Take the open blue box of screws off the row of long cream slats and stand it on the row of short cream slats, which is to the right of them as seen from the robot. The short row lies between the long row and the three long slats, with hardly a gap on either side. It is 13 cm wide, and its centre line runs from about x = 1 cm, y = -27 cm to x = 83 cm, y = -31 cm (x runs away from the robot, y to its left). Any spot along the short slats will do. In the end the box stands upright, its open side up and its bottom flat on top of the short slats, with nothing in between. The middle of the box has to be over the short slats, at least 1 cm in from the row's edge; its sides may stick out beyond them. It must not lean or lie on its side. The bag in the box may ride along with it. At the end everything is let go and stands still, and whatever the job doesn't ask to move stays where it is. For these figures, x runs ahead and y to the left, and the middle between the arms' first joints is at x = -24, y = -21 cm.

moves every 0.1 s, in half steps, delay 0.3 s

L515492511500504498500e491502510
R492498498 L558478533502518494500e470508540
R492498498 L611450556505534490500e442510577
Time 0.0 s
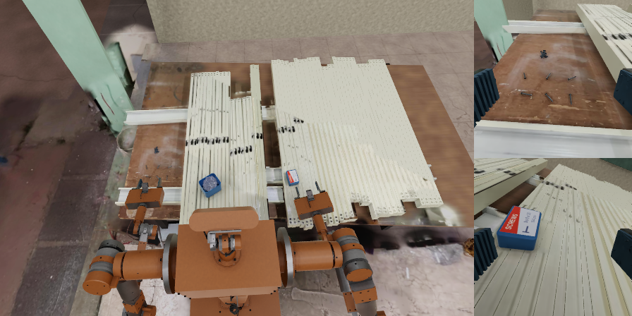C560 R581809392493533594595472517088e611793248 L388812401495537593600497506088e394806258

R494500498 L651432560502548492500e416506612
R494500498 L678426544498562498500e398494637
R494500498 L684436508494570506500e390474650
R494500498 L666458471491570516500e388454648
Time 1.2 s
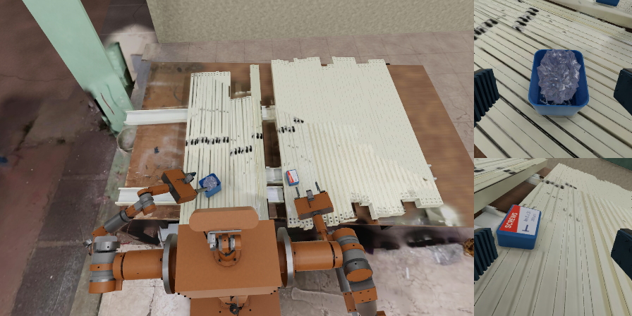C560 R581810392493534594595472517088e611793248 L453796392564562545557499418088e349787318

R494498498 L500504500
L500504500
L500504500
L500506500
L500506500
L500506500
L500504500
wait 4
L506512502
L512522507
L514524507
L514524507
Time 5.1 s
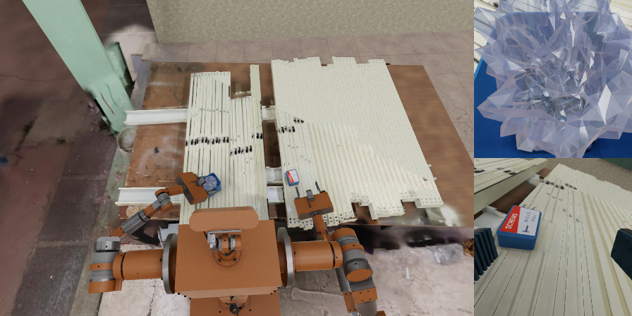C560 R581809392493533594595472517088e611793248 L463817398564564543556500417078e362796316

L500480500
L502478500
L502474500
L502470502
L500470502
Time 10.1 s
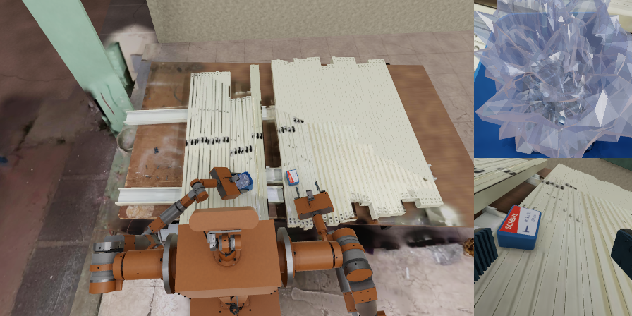C560 R581809392493533594595472517088e611793248 L505817400570564532541500409088e401800326

L492474498
L492474498e508500498
L494482498e510502495
L496482498
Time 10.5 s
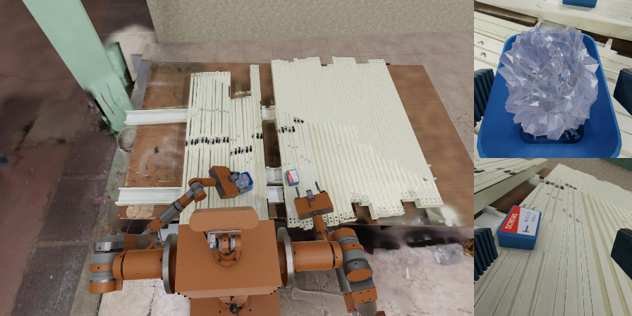C560 R581809392493533594595472517088e611793248 L504811399570564532541500409088e401800327

L492478498
L492474498
L492472498
L492474498
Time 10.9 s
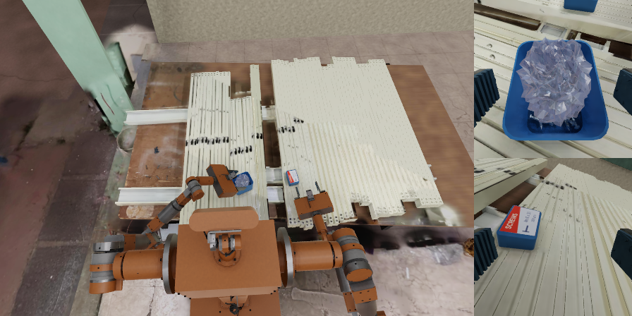C560 R581809392493533594595472517088e611793248 L501808399570564532541501409088e402800327

L492474498
L492474496
L492474496
L496486500
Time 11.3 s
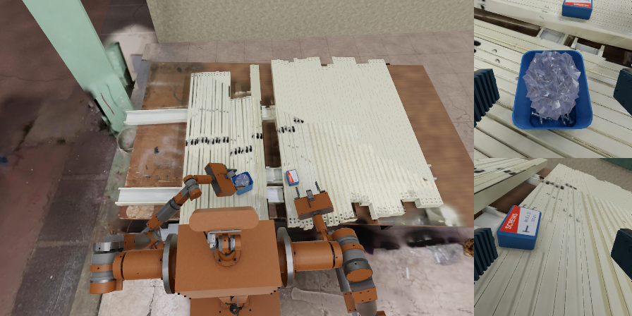C560 R581809392493533594595472517088e611793248 L500801398570564532541500409088e402799329

L500496502
hold
hold
hold
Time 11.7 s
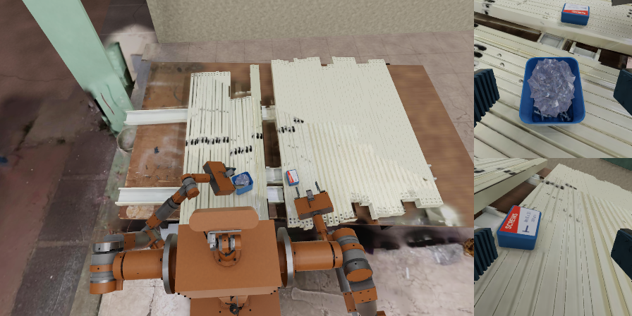C560 R581809392493533594595472517088e611793248 L499797397570564532541500409088e401798331

hold
hold
hold
hold
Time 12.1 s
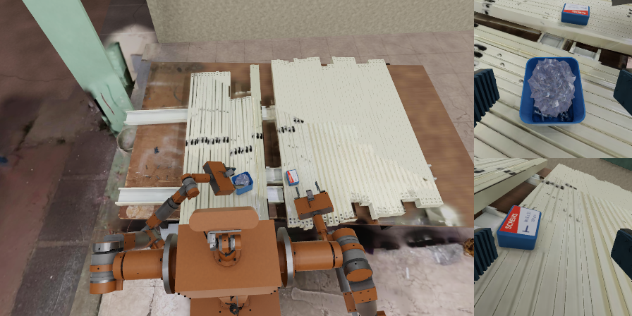C560 R581809392493533594595472517088e611793248 L499797397570564532541500409088e401798331

hold
hold
hold
hold
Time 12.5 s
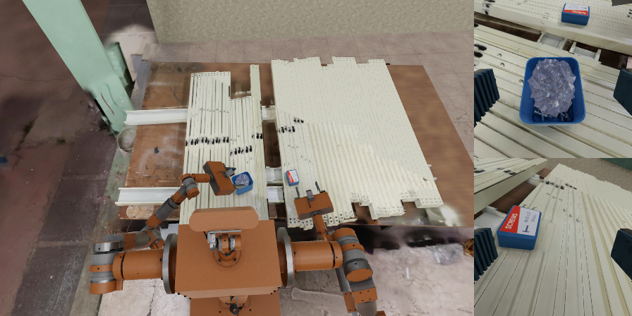C560 R581809392493533594595472517088e611793248 L499797397570564532541500409088e401798331

hold
hold
hold
hold
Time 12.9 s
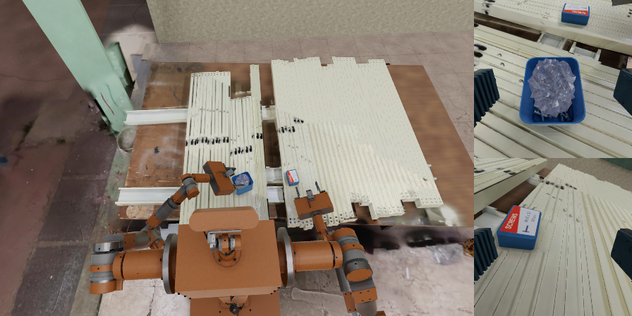C560 R581809392493533594595472517088e611793248 L499797397570564532541500409088e401798331

done
